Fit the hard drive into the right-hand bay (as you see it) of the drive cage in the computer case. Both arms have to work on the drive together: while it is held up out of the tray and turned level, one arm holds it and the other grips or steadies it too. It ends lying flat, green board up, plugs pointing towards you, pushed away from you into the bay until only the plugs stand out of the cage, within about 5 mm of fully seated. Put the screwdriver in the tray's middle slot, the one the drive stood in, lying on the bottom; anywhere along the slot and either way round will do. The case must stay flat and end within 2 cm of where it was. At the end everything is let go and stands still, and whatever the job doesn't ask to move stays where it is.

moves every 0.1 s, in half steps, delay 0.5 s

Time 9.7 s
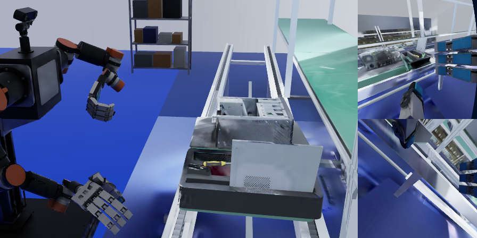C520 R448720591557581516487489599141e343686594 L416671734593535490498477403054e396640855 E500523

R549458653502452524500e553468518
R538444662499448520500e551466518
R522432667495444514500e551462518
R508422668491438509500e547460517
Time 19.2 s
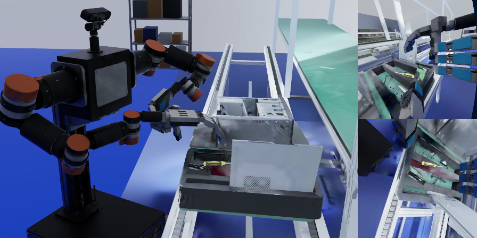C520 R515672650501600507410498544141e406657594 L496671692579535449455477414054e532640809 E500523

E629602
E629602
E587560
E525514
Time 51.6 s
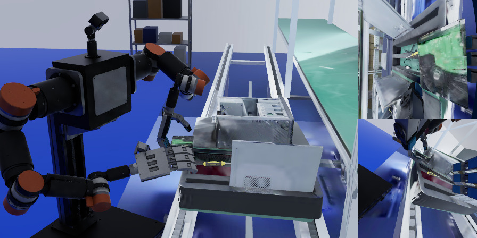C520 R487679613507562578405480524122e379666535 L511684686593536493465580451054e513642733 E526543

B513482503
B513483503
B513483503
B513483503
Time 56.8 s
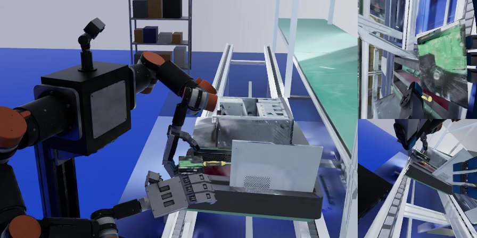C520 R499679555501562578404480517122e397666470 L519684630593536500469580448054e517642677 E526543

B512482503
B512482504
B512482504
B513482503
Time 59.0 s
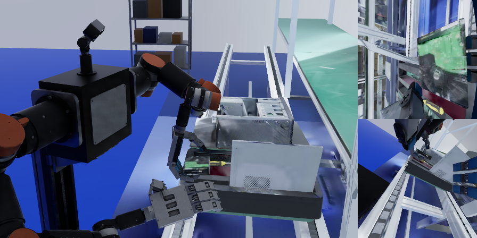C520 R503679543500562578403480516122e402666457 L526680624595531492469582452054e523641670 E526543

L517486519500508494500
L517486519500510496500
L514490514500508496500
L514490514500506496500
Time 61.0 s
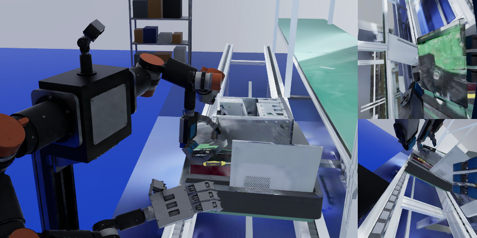C520 R503679543500562578403480516122e402666457 L542668642590515459468587462054e535633692 E526543

L517486519500508494500
L517488519500508496500
L519488519500510496500
L516490514498508496500
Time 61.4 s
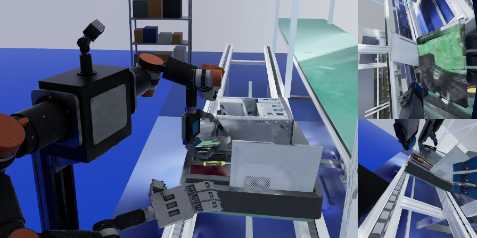C520 R503679543500562578403480516122e402666457 L546665646587512452469588465054e537630699 E526543

L518490515498506496500
L522488515498508496500
L524488515498508496500
L524490515498508496500
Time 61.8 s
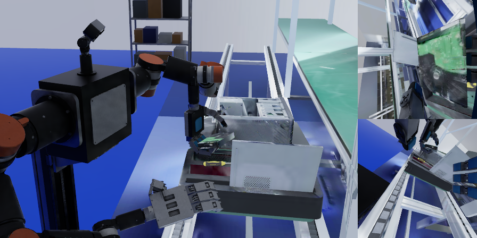C520 R503679543500562578403480516122e402666457 L549663649584509447469589467054e538628704 E526543

L524488515498508496500
L524488515498508496500
L524490513498508496500
L524490513498508498500
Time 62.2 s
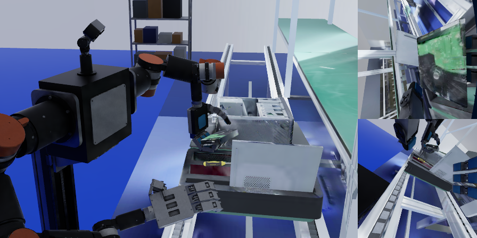C520 R503679543500562578403480516122e402666457 L554661652580505440470590468054e538626712 E526543

L524490513498506498500
L526490511498506498500
L526490511498508498500
L526490513498508496500
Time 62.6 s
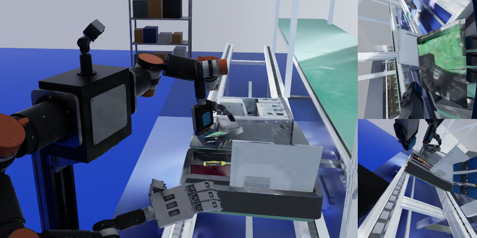C520 R503679543500562578403480516122e402666457 L558659654576503435470590469054e538625719 E526543

L526490511498508496500e495510524
L526490511496506498500e495512520
L520494509496504500500
L520494513498506498500
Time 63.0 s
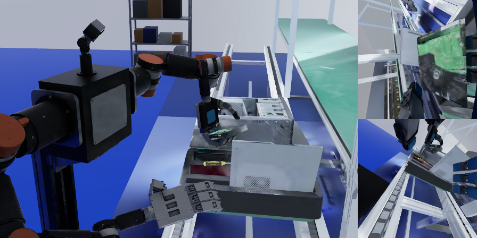C520 R503679543500562578403480516122e402666457 L564657656571500430469590470054e537624726 E526543

L522490515498508498500
L522488517498508498500
L522488515498508498500
L524488517498508500500e493508518
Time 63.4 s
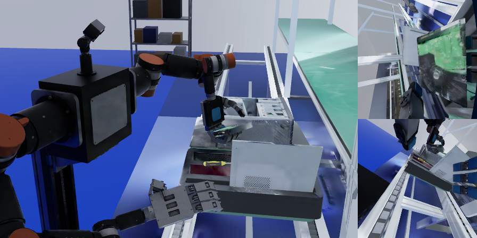C520 R503679543500562578403480516122e402666457 L568655658568498427469590469054e536624731 E526543

L524488517498508500500e493512518
L522490515498508498500
L529474541496520498500
L536458567496530498500
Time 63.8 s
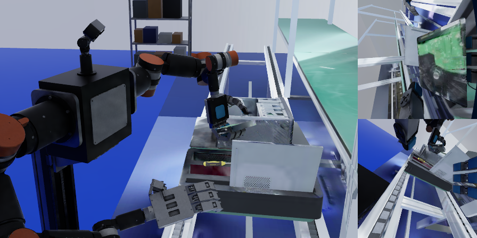C520 R503679543500562578403480516122e402666457 L573653661562496422469590470054e534624736 E526543

L528468559498518498500
L513484536500508500500e489502522
L507488526500508500500e494508512
L507490526498508500500
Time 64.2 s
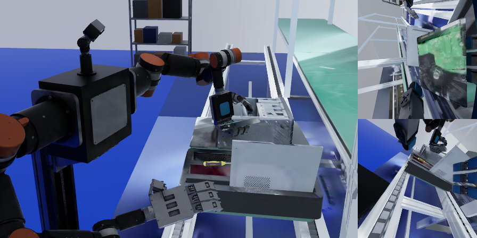C520 R503679543500562578403480516122e402666457 L578649665552494415466590473054e532623742 E526543

L507490528500510500500
L507490528500508500500
L507488526498508500500
L505492516e498506504
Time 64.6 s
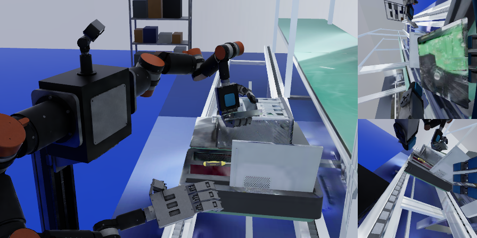C520 R503679544500562578403480516122e403666456 L581644676541493409463590476054e527621752 E526543

L503496518500504500500e498508504
L501498524500508500500
L503498530500508500500
L505496528500508500500
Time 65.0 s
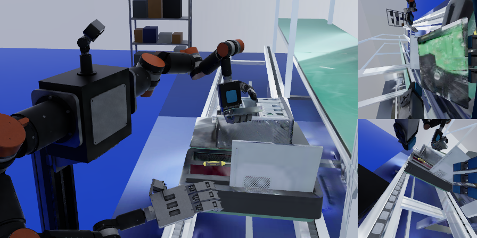C520 R503679544500562578403480516122e402666456 L582642681534492406462590479054e525620755 E526543

L505496528500508500500
L503496528500508500500
L503498530502506500500
L503498522500504500500
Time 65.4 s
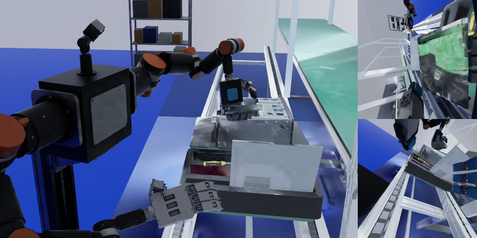C520 R503679543500562578403480516122e402666456 L583641685529492405461590481054e523620757 E526543

L503498522500506500500
L501500526500508500500
L501500528500506500500
L503500530502506502500e496502506
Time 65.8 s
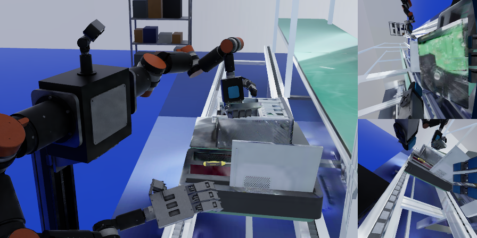C520 R503679543500562578403480516122e402666456 L584641692522493403460590484054e521618761 E526543

L503498530502508502500e498502502
L503498526500508500500
L503500528500506500500
L501500522500504500500
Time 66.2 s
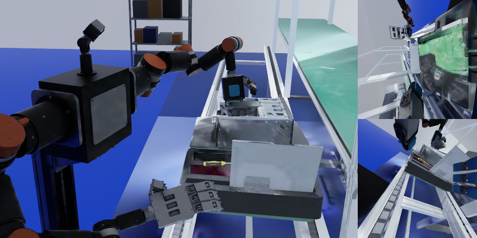C520 R503679543500562578403480516122e402666456 L584641697516493402458590487054e519617763 E526543

L501500522500504500500
L501502526502506500500
L503502528502506500500
L501502528502506500500
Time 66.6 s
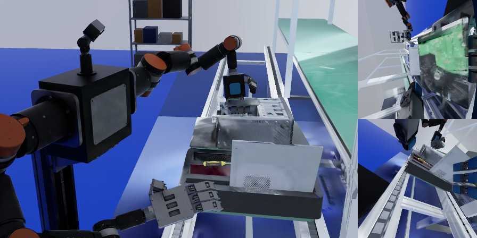C520 R503679543500562578403480516122e402666456 L584641703511494401457590490054e518616764 E526543

L501502528502504500500
L501502528502504500500
L501502528502506500500
L501502522
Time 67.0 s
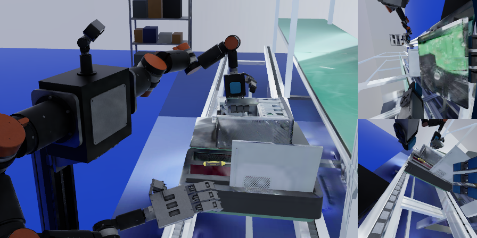C520 R503679543500562578403480516122e402666456 L584641707506495400457590493054e517616765 E526543

L501506520504502500500
L499512524506502500500
L499510524506502498500
L497512524508502498500
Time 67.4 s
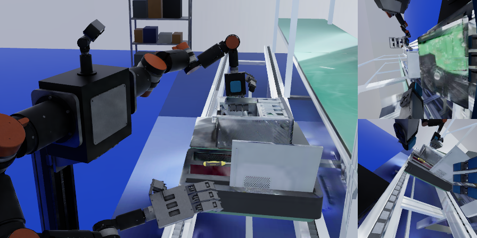C520 R503679543500562578403480516122e402666457 L584642714502497400457590496054e516615765 E526543

L499514524508502500500
L499514526508502500500
L499512524508500500500
L498508516
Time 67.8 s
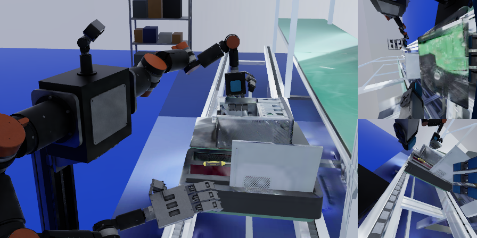C520 R503679543500562578403480516122e402666457 L584644719500501400457590501054e516614766 E526543

L498512510506500498500
L498522510512500498500
L498524512514500500500
L498522510512502498500
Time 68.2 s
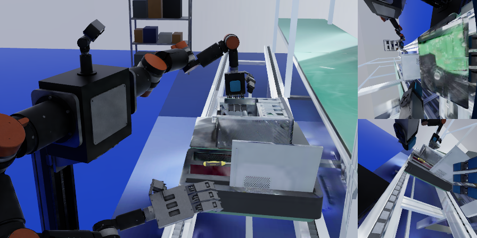C520 R503679543500562578403480516122e402666457 L584647724499507400457590507054e514614767 E526543

L498520508510502498500
L498518508510500500500
L500510504
L500508502504500500500
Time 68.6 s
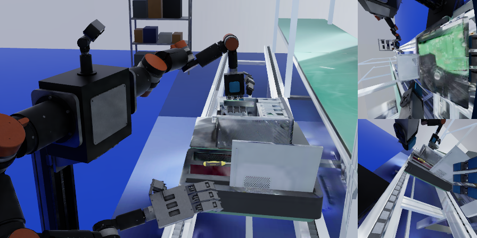C520 R503679543500562578403480516122e402666457 L584651726499514401458590513054e513614768 E526543

L500512502506500500500
L498514500506500500500
L498514500506500498500
L500512502
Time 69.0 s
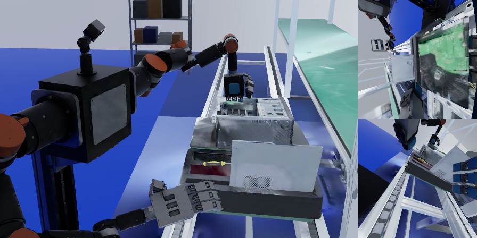C520 R503679543500562578403480516122e402666456 L583654727498520402459589519054e513614768 E526543

L500510502504500500500
L500508502506500500500
L500508500
L500506500502500500500
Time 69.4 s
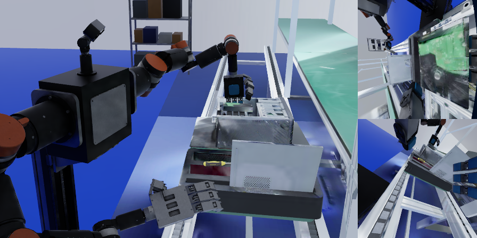C520 R503679543500562578403480516122e402666456 L583657727499525403459588523054e513614768 E526543

L498506500504500500500
L500506500
L500506500
L500506500502500500500
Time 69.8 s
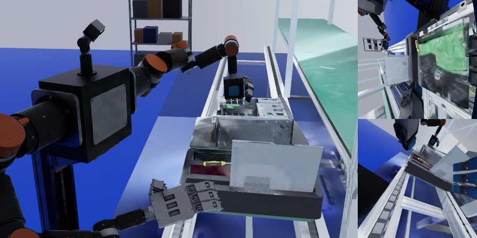C520 R503679543500562578403480516122e402666456 L583659728498527404459588526055e513614768 E526543

L500504502
L498504500502500500500
L498504500
L500504502504500500500
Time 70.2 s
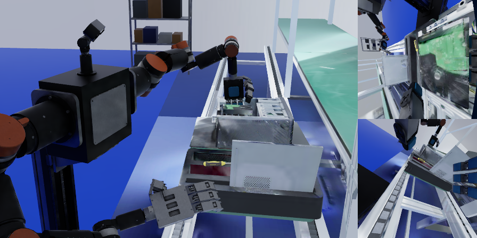C520 R503679543500562578403480516122e402666456 L583660728498529404459587527055e513615768 E526543

L500504502
L500504498
L500506500502500500500
L500504502
